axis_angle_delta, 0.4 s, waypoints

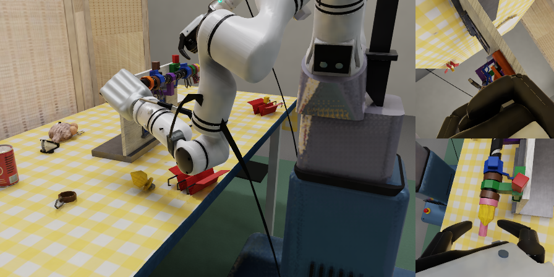R 440 -184 227, -31 50 -81, 95 18 -25, 36, tips -7 71 134, -6 129 141, -14 89 85, -32 88 81, -51 93 79. L 422 164 189, 16 -96 -23, 83 0 56, 0, tips 12 86 128, 15 110 135, 20 86 84, 37 87 77, 55 94 72. Camera -49 878 391, 36 -86 -35, -92 -39 0

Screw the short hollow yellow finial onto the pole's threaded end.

right position: 0.1 -0.5 0.0; rotation: -0.32 -0.28 -0.90 0.7; gripper: 4.3; thumb: 0.0 0.0 0.0; index: 0.0 -0.1 0.0; middle: 0.0 0.0 0.0; little: 0.0 0.0 0.0
left position: 0.1 0.1 0.3; rotation: -0.13 0.99 0.10 3.2; gripper: 0.0; thumb: 0.0 0.0 0.0; index: 0.0 0.0 0.0; little: 0.0 0.0 0.0
